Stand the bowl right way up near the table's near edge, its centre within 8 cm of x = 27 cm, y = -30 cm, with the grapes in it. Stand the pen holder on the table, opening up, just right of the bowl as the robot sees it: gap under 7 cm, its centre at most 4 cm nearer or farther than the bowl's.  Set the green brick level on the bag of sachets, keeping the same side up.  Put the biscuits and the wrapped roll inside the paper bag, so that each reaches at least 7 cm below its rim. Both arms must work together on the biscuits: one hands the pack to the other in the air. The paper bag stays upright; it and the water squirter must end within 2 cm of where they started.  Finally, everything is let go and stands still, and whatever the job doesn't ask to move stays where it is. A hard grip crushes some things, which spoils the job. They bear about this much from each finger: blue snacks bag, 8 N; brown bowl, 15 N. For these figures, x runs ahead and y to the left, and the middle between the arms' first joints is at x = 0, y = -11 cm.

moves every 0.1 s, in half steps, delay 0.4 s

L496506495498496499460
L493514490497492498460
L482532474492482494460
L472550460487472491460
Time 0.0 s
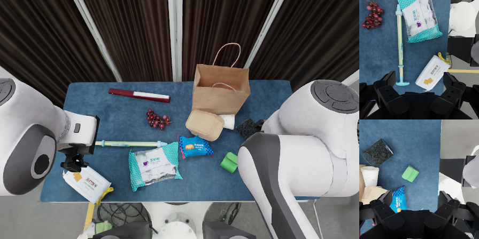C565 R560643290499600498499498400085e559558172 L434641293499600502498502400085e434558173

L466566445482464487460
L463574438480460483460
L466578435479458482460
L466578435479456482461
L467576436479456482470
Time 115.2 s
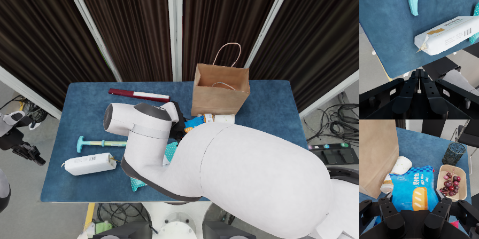C565 R515665319567573516530492405067e546556237 L372680291537582458588454489001e419561248

R484420535490468517500
R488420541490466517500
R488418546487464518500
R492432544488468516500
R493430550488466516500
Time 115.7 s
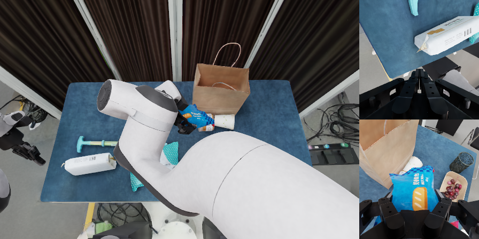C565 R511650325556581519549486414067e547553228 L372680291537582458588454489001e419561248

R493430557486464519500
R494444548490470517500
R500442557490468517500
R500442564487464518500
R498454553491470516500
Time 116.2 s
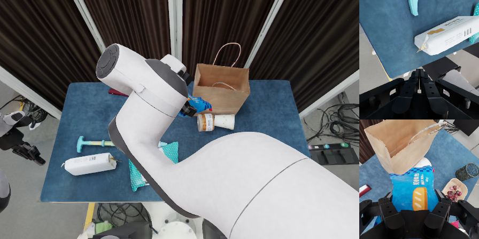C565 R509637332543588519567483427067e547552224 L372680291537582458588454489001e419561248

R501456566489468519500
R503458574485464521500
R500468564488470516500
R504466572485468517500
R506464576483464517500
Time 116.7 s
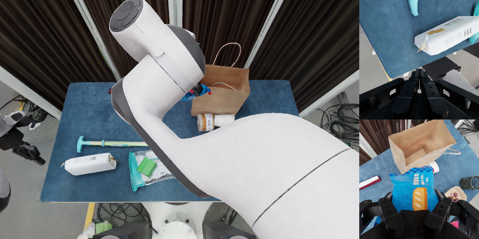C565 R509627341531593518580485443067e549552226 L372680291537582458588454489001e419561248

R501470560485472514500
R511468563485472517500
R520470564485470517500
R535472560484468518500
R549476558485470517500
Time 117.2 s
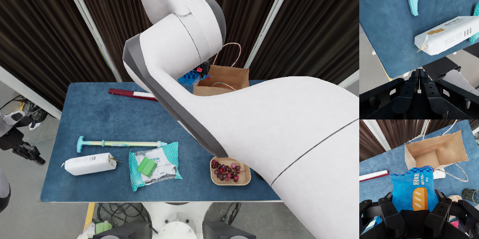C565 R512620353517598512592489463067e552555236 L372680291537582458588454489001e419561248

R566486546487474515500
R575494533491478513500
R581502518493482510500
R585506506495486506500
R567504500496490505500
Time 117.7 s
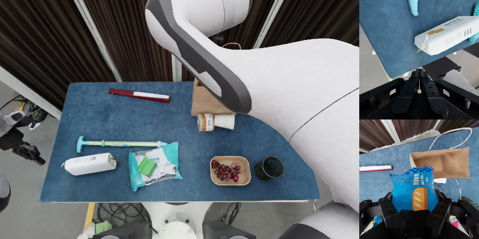C565 R520617361507600505598494479067e556558243 L372680291537582458588454489001e419561248

R565514496498490503500
R566526491499490502500
R552548491500492500500
R539564491
R521578495
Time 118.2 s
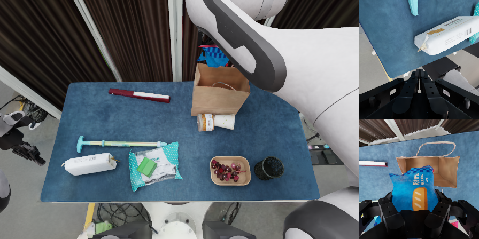C565 R536619363500600499599500489067e561559246 L372680291537582458588454489001e419561248

R508584499506498499500
R504588501508500499500 L503500500503502500540
R504590505508500499500 L503500500507506498540
R506590512508500499500 L508500499516516495540
R508590516507500498500 L511500498527524490540
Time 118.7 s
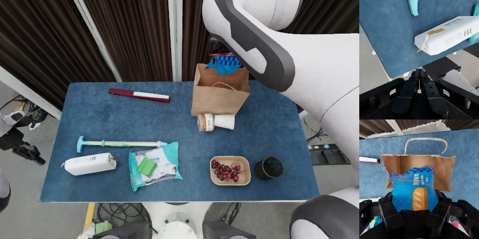C565 R542630362500600496600500491067e562559246 L372680291537582458588454489001e419561247

R509590519507500498500 L517502497535530489540
R510592520508500496500 L520502497539534487540
R509596519508500493500 L522502497543536485540
R507598515508500493500 L522500497543536485540
R505570511508500493500 L517500497533526489532
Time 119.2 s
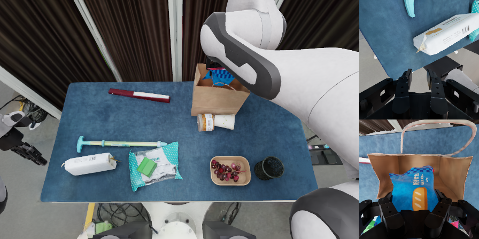C565 R541647363497600496600502491067e564560249 L372680291537585461585453478036e419559244

R505570511508502493500 L515500496533526489524
R506574509510502493500 L516502499535528489516
R506558509510502493500 L512504501529524491507
R505570506508502493500 L513502499532526491500
R505574506508502493500 L513502499533528489500
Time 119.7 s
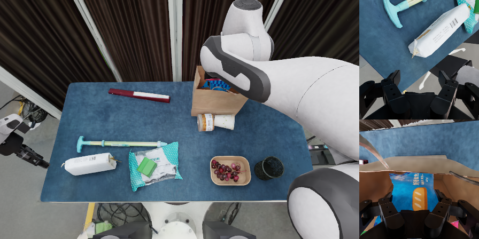C565 R542664364497600495600503492067e566564254 L375679290538588473575453453077e420556236

R506560509508502493500 L510502500529522491500
R504560508509502494500 L511502498532524491500
R506556509509502494500 L511502498533526489500
R506544509509502494500 L508502499529524491500
R504540508509502494500 L508502499530524493500
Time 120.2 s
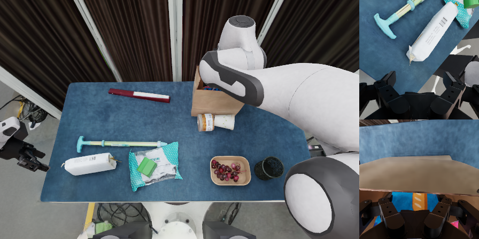C565 R542676364497600496600502493067e567567258 L378679290540590482563458435084e420554230

R504534508509502494500 L507502500530524493500
R504530508510502493500 L508502499530524493500
R504524508509502492500 L508500499533526492500
R504520508508502493500 L510500497537530490500
R504512508509502494515 L512500497541534488500
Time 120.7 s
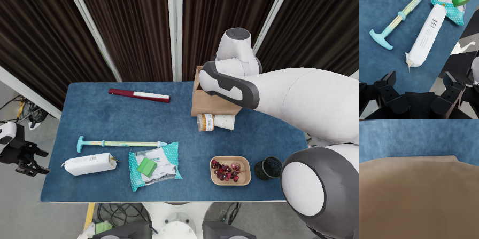C565 R542685364497600496600503492067e567570262 L380679290544589491550466420084e420553226

R504506508509502494515 L511502495543534489500
R506504509509502494512 L511502495541534488500
R504502508509502494500 L509502494541534488500
R504502508509502494500 L506500495533528492500
R504502508509502494500 L505500496525522493500
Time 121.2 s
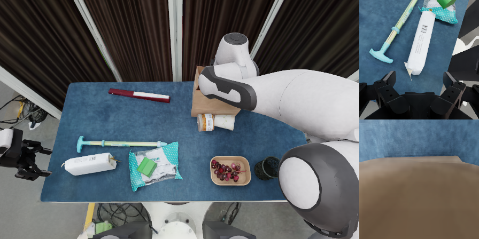C565 R542688364497600496600502492079e567571263 L383679290551586500532481407084e420552224

R505502504506502495500 L502498497516514495500
L502498497511508495500
R504498498 L498498496507504498500
R504494498 L498498496
R502494497 L496498495
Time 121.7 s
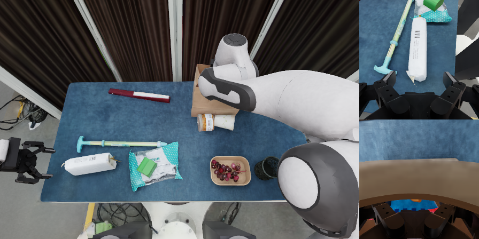C565 R542689366499600499600501492082e567571263 L384680290555583507517497401084e419552223

R502492497 L498498496
R501494496
R500496497
hold
hold
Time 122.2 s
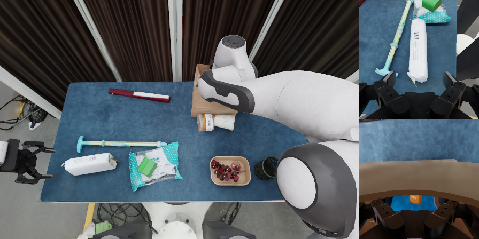C565 R543689366500600500600500491082e567571263 L384679290556582508515500401084e419552223

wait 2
R500488500 L503508502500500500495
R500476500 L506516505500500500495
R500446500 L512534507
R498420499 L515552511
R498420496 L511556513
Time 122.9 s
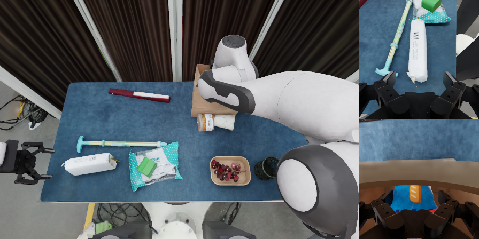C565 R543688365500600500600500491082e566570262 L384679290557582509515500401083e419552223

R494410495 L512564514496502505500
R492406497496498505500 L512568514495502506500
R491412498495496506500 L512564514495502506500
R493408500495496506500 L513562512495502506500
R493406500494496505500 L515560511495502506500
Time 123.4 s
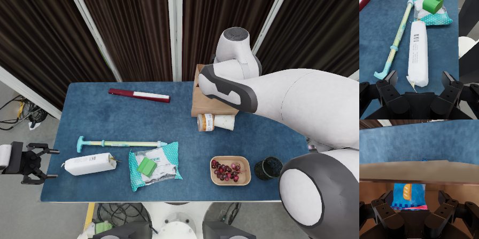C565 R544678365502600502599498490082e565566258 L388683290559580511516502401079e419553225

R494412501494496505500 L511554508495502506500
R492410501495494506500 L511554508496502505500
R487406501494494508500 L513552509496502505500
R487416501494494508500 L510550507496502505500
R462428504494494508500 L508544506495504506500
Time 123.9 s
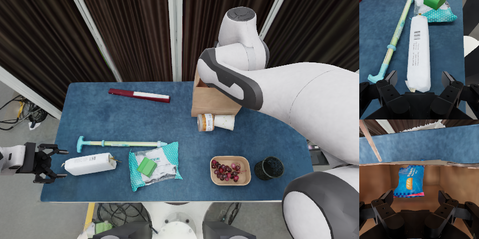C565 R543661365503600502599497489082e563562252 L392691292558580511516501401079e419554231

R438440509494494508500 L504538505495504506500
R428454509494494508500 L501534506497502508500
R412464512494496508500 L498528506498502506460
R404472516494498508500 L496524505498502506460
R396478520494500508500 L495522504496502505460
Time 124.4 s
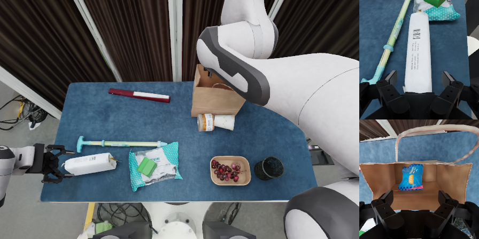C565 R541647365503600502599497490082e561560248 L395696292559580510516501401079e419555235

R417488521492500507500 L495522504496502505460
R419488520492504507500 L495514504496502505460
R418486517492506507500 L495504504496502505460
R424486516492506507500 L495498504496502505460
R424482502490514510493 L495472504496502505460
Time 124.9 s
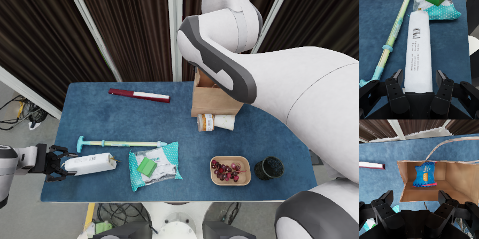C565 R525640366502600503600498491082e558561249 L395697292558580510516501401051e419556236

R428482487488524513493 L496446502496502505460
R436480468484534518500 L501418506496502502460
R444480454483542523500 L508396509498500499490
R453478443482546524500 L528388516500500490490
R460476433483546523500 L546388519499500484490
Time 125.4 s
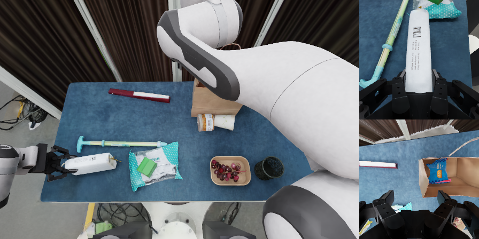C565 R512637365500600501599501484075e555562252 L395696292558581509514501401041e419555234

R475480442487534518500 L539416511498500486490
R481482441488532516500 L548428516496502485490
R481484441488534516500 L556434519496504482490
R481488449491530516500 L555440520496504482490
R477488446491532516500 L563434529497504478490
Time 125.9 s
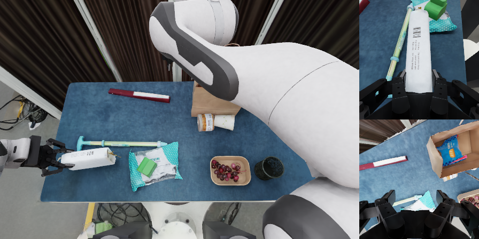C565 R503634357486599495590510457075e554560248 L400682296561579509513502401041e421552225

R474488444493534517500 L568430535498504476490
R475490449493532517500 L561434532497502478490
R476488448493534517500 L564434535497504478490
R476486445493536517500 L567430534497504478490
R478488452494532515500 L560436529497504478490
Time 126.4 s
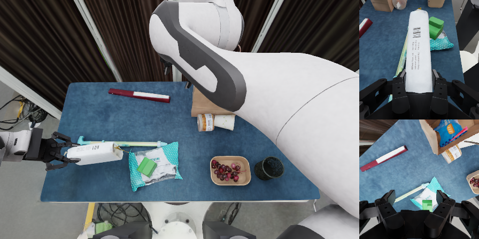C565 R499631348477597492578514439075e554556240 L410674300570571507509501400041e422552222

R478488449493532517500 L564434532497504478490
R476490448491534518500 L565432533497504478490
R480492453493530517500 L559438531495504479490
R480494453491532518500 L561436532494504478490
R478494452489534522500 L564434535495506476490
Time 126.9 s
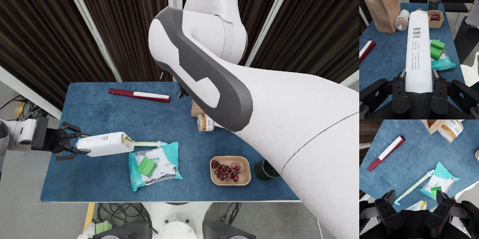C565 R494629339467594493562516423075e553553230 L422665306579561505505502400041e423552223

R482496460491528518500 L551446528494504481490
R482498460489528522500 L539456524493504485490
R479500457487530528500 L529466519492504487490
R476502455485530534500 L518472513493502490490
R477506453483530537500 L508478509492502494490
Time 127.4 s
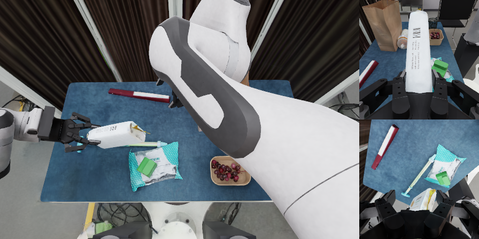C565 R490627330455589495542516411075e551551220 L435655312587550503502503400041e424552224

R478510456483528540500 L502484507492500497490
R478512459484526543500 L501484506492500497490
R478516462484522543500 L499484504492500497490
R479516467486518542500 L499484504492500497490
R482512474490512535500 L499486504494500498490
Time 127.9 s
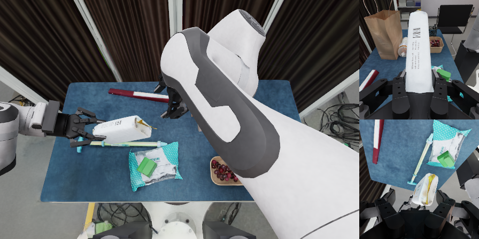C565 R486628323438578495523512403075e551550213 L438653313588547502501503400041e425552225

R484508478493510530500 L498492503
R483502480494506528500
R483498480495506526500
R483498480495504526500
R484496481497504525500
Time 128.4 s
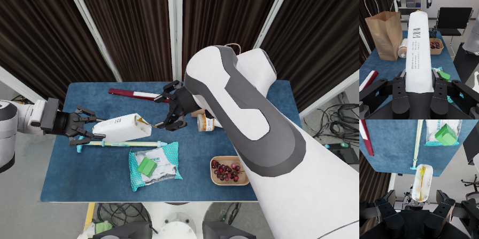C565 R484632318422562497507504400075e551550209 L438651314589546501501500400041e425552226

R484496481498504523500
R487494488500500517500
R487490491502498514500
R489488495505496511500
R488486496506496509500
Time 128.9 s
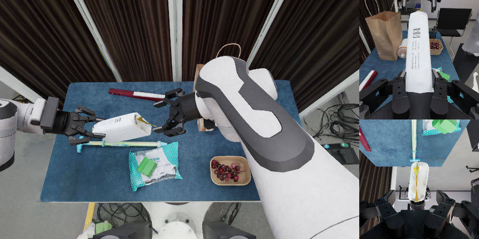C565 R482633315414552499500499400075e551550208 L438651314589546501501500400041e425552226

R490486497504496508500
R488488496504496508500
R492490497504496505500
R496494499
hold
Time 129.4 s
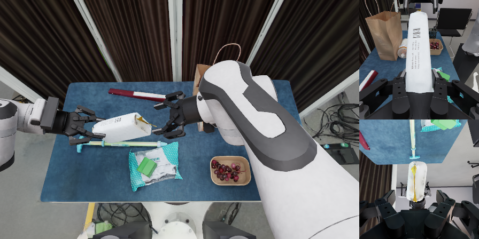C565 R482633314413549500500498400075e551550208 L438651314589546501501500400041e425552226

hold
hold
hold
R504520501499500504500
R509538502500500507500
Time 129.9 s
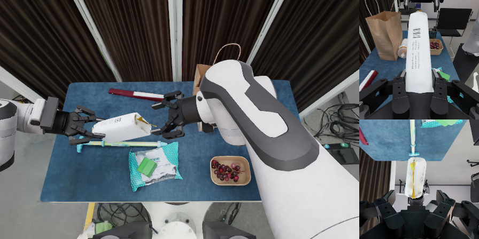C565 R481632314412547499501500400075e552550208 L438651314589546501501500400041e425552226

R484550501500500507500
R459556502
R440554503
R432552507
R436546510
R442538515
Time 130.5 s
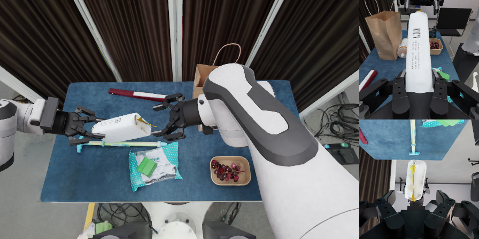C565 R480636313410543499501501400075e552550210 L438651314589546501501499400041e425552226

R449532519
R453528523
R462524522
R469522522
R477516521500502497460
